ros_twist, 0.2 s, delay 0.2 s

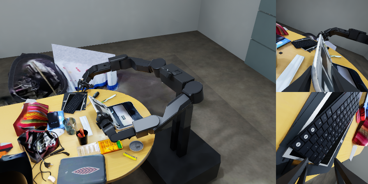R 658 -581 44, 68 17 -71, 70 16 70, 47. L 699 -58 171, -9 -100 0, -93 9 35, 35. Base. Camera 1186 1215 1272, -43 -70 -56, -85 52 0

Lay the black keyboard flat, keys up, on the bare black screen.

right_twist: {linear: {x: -0.055, y: -0.031, z: -0.010}, angular: {x: 0.00, y: -0.01, z: -0.04}}
right_gripper: {position: 0.048}
left_twist: {linear: {x: 0.000, y: 0.000, z: 0.000}, angular: {x: 0.00, y: 0.00, z: 0.00}}
left_gripper: {position: 0.036}
cmd_vel: {linear: {x: 0.000, y: 0.000}, angular: {z: 0.00}}
